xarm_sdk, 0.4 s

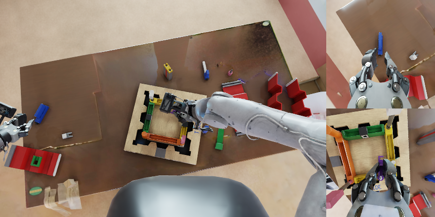R 450 -25 81, 19 53 -83, 95 -29 4, 9. L 390 560 77, 68 -23 -70, -32 -95 0, 19. Camera 190 16 1005, 28 1 -96, 4 -100 0
right.set_servo_cartesian([450.5, -25.0, 81.4, 177.5, -34.0, 74.3])
right.set_gripper_position(62)
left.set_servo_cartesian([389.9, 560.2, 76.7, -179.7, -45.6, -19.1])
left.set_gripper_position(132)

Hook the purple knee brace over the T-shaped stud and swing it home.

right.set_servo_cartesian([455.4, -27.8, 82.6, 177.8, -34.6, 66.5])
right.set_gripper_position(0)
left.set_servo_cartesian([389.9, 560.2, 76.7, -179.8, -45.6, -19.3])
left.set_gripper_position(133)
